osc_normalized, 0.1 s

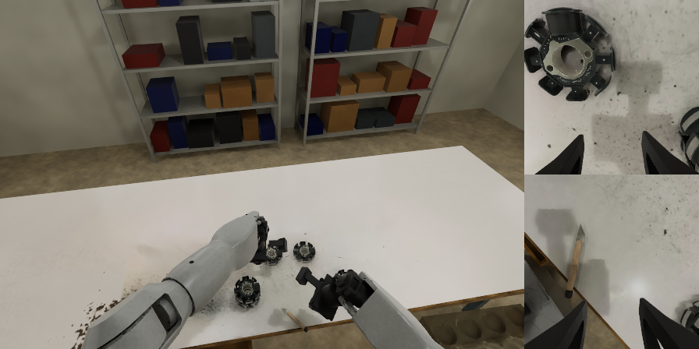R 509 -83 102, 27 33 -91, 84 -55 6, 42. L 681 96 74, 12 0 -99, -99 1 -12, 45. Base. Camera 157 55 912, 76 2 -65, 0 -100 -3

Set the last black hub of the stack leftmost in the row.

[-0.034, 0.053, -0.016, 0.024, 0.002, -0.038, 0.08, -0.019, 0.055, 0.008, 0.000, -0.001, -0.018, -0.04, 0.000, 0.000, 0.000]
